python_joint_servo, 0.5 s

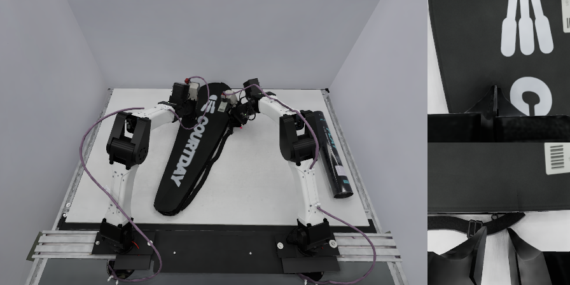R joints 14 138 112 -32 -33 -40, 513 -78 33, 26 64 -72, 93 -37 0, 21. L joints -19 132 97 -6 5 -3, 558 98 47, 70 -32 -64, -36 -93 7, 0. Camera -163 -7 854, 57 1 -82, 1 -100 -1
right.servo_j([0.250, 2.415, 1.950, -0.566, -0.573, -0.703])
right.gripper.move(0.021)
left.servo_j([-0.339, 2.309, 1.701, -0.099, 0.081, -0.049])
left.gripper.move(0.000)

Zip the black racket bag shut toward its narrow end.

right.servo_j([0.262, 2.439, 1.946, -0.536, -0.568, -0.692])
left.servo_j([-0.340, 2.318, 1.705, -0.122, 0.081, -0.050])
